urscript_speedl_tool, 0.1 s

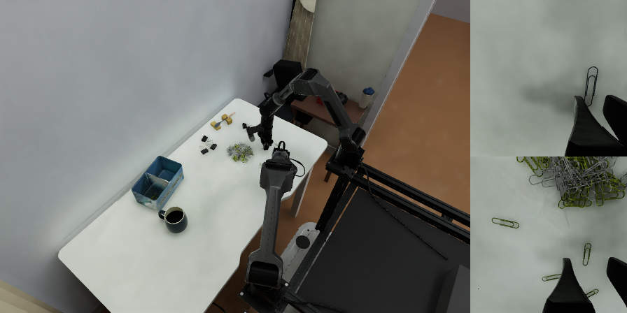R 146 1085 976, 0 100 -4, -18 4 98, 42. L 173 1093 728, 0 100 0, 56 0 -83, 25. Camera 1120, 0 77 64, 100 0 0

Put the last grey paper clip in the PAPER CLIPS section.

speedl(in_tool([0.000, 0.000, 0.000, 0.00, 0.00, 0.00]), a=5) # right
rq_move(148) # right
speedl(in_tool([0.007, -0.006, 0.049, 0.00, 0.00, 0.00]), a=5) # left
rq_move(188) # left
